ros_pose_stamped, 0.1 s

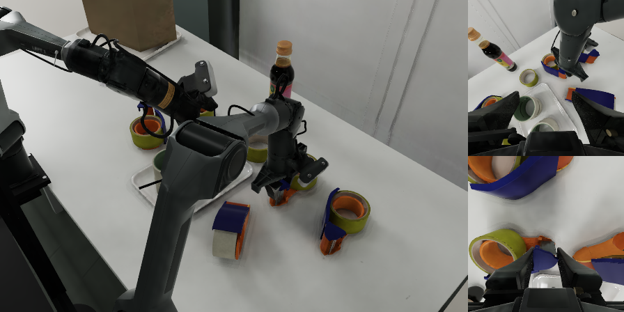R 421 -178 55, 5 0 -100, -100 -7 -5, 40. L 336 -58 212, 66 -23 -71, -51 -83 -21, 99. Camera -74 -582 749, 48 54 -69, 75 -66 0
right_pose: {position: {x: 0.4215, y: -0.1780, z: 0.0548}, orientation: {x: -0.731, y: 0.682, z: -0.019, w: 0.019}}
right_gripper: {position: 0.0401}
left_pose: {position: {x: 0.3359, y: -0.0581, z: 0.2116}, orientation: {x: 0.879, y: -0.289, z: 0.379, w: 0.007}}
left_gripper: {position: 0.0993}

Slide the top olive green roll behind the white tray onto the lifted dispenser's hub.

right_pose: {position: {x: 0.4179, y: -0.1794, z: 0.0488}, orientation: {x: -0.731, y: 0.682, z: -0.013, w: 0.016}}
right_gripper: {position: 0.0000}
left_gripper: {position: 0.0998}
